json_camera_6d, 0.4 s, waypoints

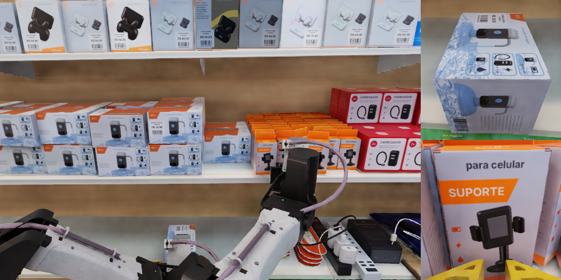R 200 70 699, 12 -28 95, 99 2 -12, 12. L -80 327 708, -6 0 100, 100 -1 6, 93. Camera 577, 0 -96 -26
{"right": {"position": [0.200, 0.070, 0.699], "rotation": [-0.016, -0.959, -0.282, 0.992, 0.019, -0.122], "gripper": 0.012}, "left": {"position": [-0.080, 0.327, 0.708], "rotation": [-0.009, -1.000, -0.004, 0.998, -0.010, 0.059], "gripper": 0.093}}

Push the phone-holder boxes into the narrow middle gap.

{"right": {"position": [0.189, 0.066, 0.668], "rotation": [-0.039, -0.951, -0.308, 0.996, -0.011, -0.094], "gripper": 0.012}, "left": {"position": [-0.080, 0.327, 0.708], "rotation": [-0.008, -1.000, -0.005, 0.998, -0.008, 0.058], "gripper": 0.094}}
